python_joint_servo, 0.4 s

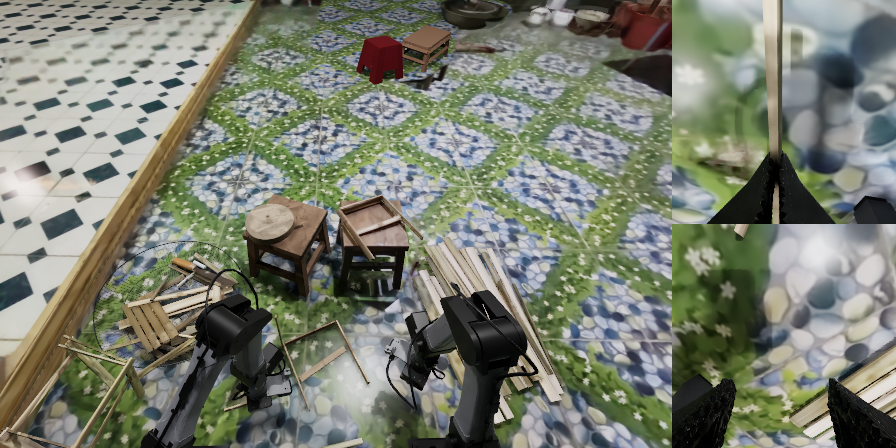R joints 9 114 31 -6 1 -47, 222 -281 178, 3 -2 -100, 83 -56 3, 65. L joints -33 144 40 13 -1 41, 190 183 76, -1 2 -100, -96 -26 1, 5. Camera -86 -13 1187, 67 -4 -74, -3 -100 2
right.servo_j([0.157, 1.983, 0.547, -0.105, 0.012, -0.823])
right.gripper.move(0.065)
left.servo_j([-0.584, 2.508, 0.700, 0.221, -0.023, 0.712])
left.gripper.move(0.005)

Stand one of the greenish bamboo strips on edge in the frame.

right.servo_j([0.150, 1.989, 0.569, -0.155, -0.011, -0.843])
right.gripper.move(0.066)
left.servo_j([-0.791, 2.471, 0.841, 0.041, -0.015, 0.443])
left.gripper.move(0.000)
